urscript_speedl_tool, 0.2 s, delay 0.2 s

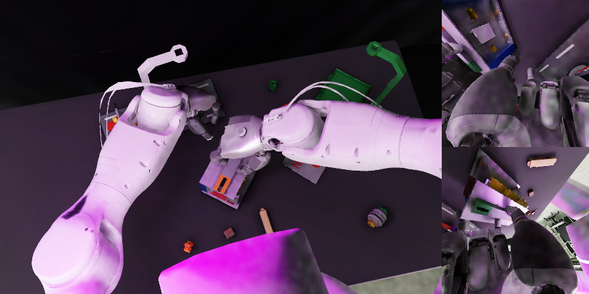R 25 941 248, -11 98 -13, 87 3 -49, 24, tips -48 -78 199, -46 -110 198, -28 -77 98, -6 -78 91, 12 -85 82. L -23 1001 360, 24 93 -28, 13 25 96, 30, tips -47 78 196, -47 116 196, -26 79 99, -6 81 93, 13 87 83. Camera 1059, 0 96 30, 100 0 0

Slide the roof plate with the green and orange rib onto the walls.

speedl(in_tool([0.000, 0.000, 0.000, 0.00, 0.00, 0.00]), a=5) # right
rq_move(162) # right
set_thumb([-0.010, 0.020, 0.006]) # right
set_index([-0.005, -0.015, 0.004]) # right
set_middle([0.000, 0.000, 0.000]) # right
set_ring([0.000, 0.000, 0.000]) # right
set_little([0.000, 0.000, 0.000]) # right
speedl(in_tool([0.000, 0.000, 0.000, 0.00, 0.00, 0.00]), a=5) # left
rq_move(178) # left
set_thumb([0.000, 0.000, 0.000]) # left
set_index([0.000, 0.000, 0.000]) # left
set_middle([0.000, 0.000, 0.000]) # left
set_ring([0.000, 0.000, 0.000]) # left
set_little([0.000, 0.000, 0.000]) # left
